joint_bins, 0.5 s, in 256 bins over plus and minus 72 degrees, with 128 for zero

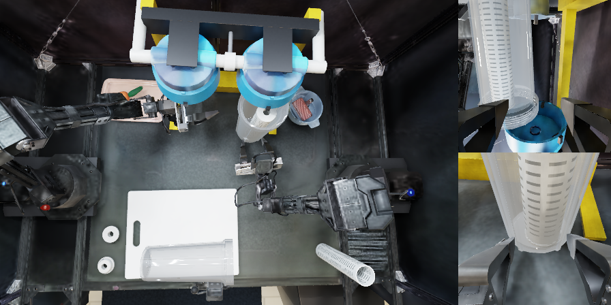R joints 10 34 36 99 -74 -22, 149 -126 28, 94 14 -31, 15 -99 1, 61. L joints 41 19 37 38 -63 160, 235 7 182, 13 -99 0, 99 13 1, 60. Camera -7 0 856, 14 -5 -99, -1 -100 5

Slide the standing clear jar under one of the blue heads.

119 127 129 119 131 128 255 128 128 128 128 128 128 255
